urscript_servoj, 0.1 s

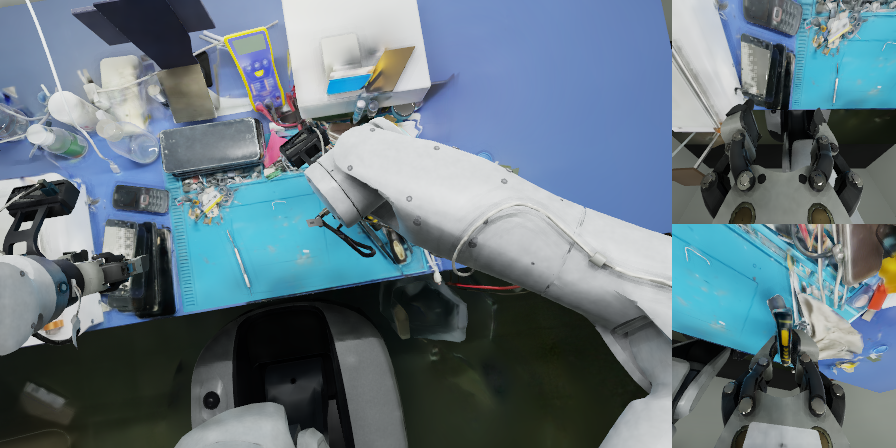R joints -8 -38 -12 -101 -8 23 68, 362 -233 67, 0 0 -100, 50 -86 0, 19. L joints -42 -74 57 -120 -92 34 -1, 315 124 154, 10 0 -99, 1 -100 0, 71. Camera 298 -192 711, 4 -1 -100, -17 -99 0
servoj([-0.1352, -0.6611, -0.2062, -1.7687, -0.1433, 0.4074, 1.1810]) # right
rq_move(216) # right
servoj([-0.7401, -1.3001, 0.9933, -2.0942, -1.6100, 0.5904, -0.0190]) # left
rq_move(104) # left

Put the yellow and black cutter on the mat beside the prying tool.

servoj([-0.1479, -0.6838, -0.1997, -1.7878, -0.1307, 0.4703, 1.1711]) # right
rq_move(255) # right
rq_move(101) # left
